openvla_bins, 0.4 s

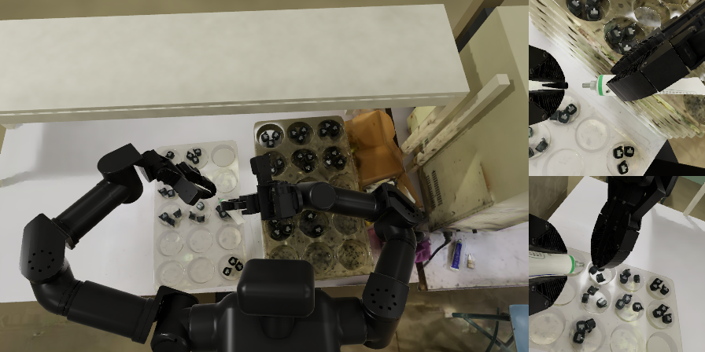R -115 89 1080, -67 10 73, 72 -12 68, 25. L -174 50 1123, 47 33 82, -63 78 5, 8. Camera 1406, 0 -35 -94

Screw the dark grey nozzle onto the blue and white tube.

128 128 128 128 128 128 0 134 133 125 127 128 128 0
